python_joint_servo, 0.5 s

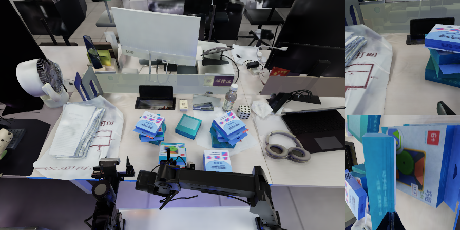R joints 80 117 106 -72 47 172, 205 85 173, 71 -5 -70, -70 7 -71, 2. L joints 4 1 1 -6 0 5, 244 313 142, 99 5 -15, 4 -100 -7, 88. Camera -99 62 858, 63 1 -77, -1 -100 -2
right.servo_j([1.395, 2.044, 1.858, -1.256, 0.816, 2.993])
right.gripper.move(0.002)
left.servo_j([0.064, 0.024, 0.010, -0.100, 0.003, 0.080])
left.gripper.move(0.088)

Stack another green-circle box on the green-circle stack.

right.servo_j([1.371, 2.065, 1.802, -1.236, 0.662, 2.973])
right.gripper.move(0.000)
